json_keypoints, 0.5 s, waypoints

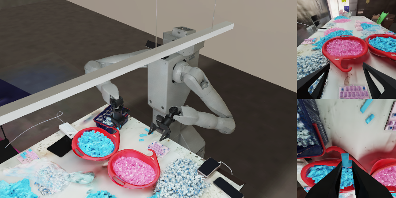R 506 -17 145, 0 0 -100, -6 100 0, 25. L 442 254 188, 93 1 -36, 0 -100 -3, 89. Base. Head 0 55. Camera 1411 1083 1344, -61 -56 -56, -67 74 0
{"right": {"points": [505.3, -17.0, 265.5, 507.0, -40.0, 145.5, 504.3, 5.1, 145.4]}, "left": {"points": [330.4, 252.0, 231.0, 442.6, 199.3, 186.5, 442.2, 308.0, 189.5]}, "base": [0.0, 0.0, 0.000], "head": [0.000, 0.952]}

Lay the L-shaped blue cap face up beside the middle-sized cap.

{"right": {"points": [441.5, -3.2, 249.0, 443.3, -23.2, 129.2, 441.3, 15.0, 128.9]}, "left": {"points": [330.5, 252.2, 231.1, 442.7, 199.4, 186.5, 442.2, 308.2, 189.5]}, "base": [-0.1, 0.0, 0.000]}
